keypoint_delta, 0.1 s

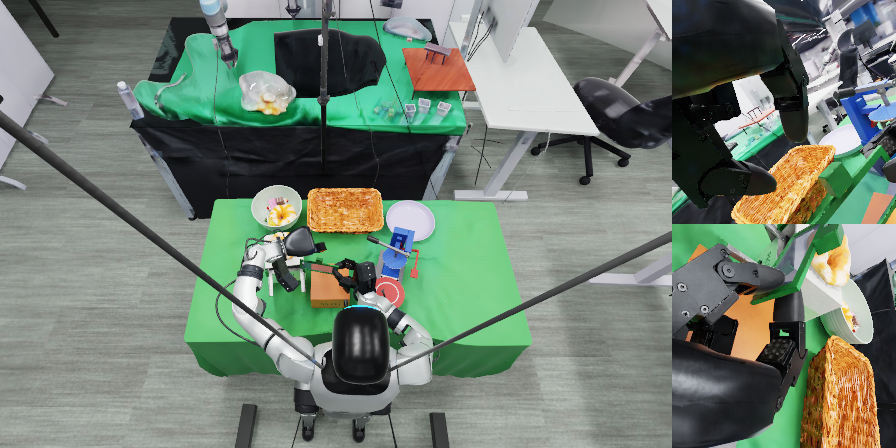R 1 1078 491, -98 -3 19, 18 23 96, 1, tips -2 84 120, 4 93 121, -40 49 63. L -68 1000 520, 20 92 35, -98 21 2, 34, tips -14 -65 124, -13 -109 122, -51 -47 58. Camera 1265, 1 85 53, 100 -1 0

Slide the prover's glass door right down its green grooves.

R500500500501501504499499496t500500500i500500500 L540498495456498495472519478t500500500i500500500
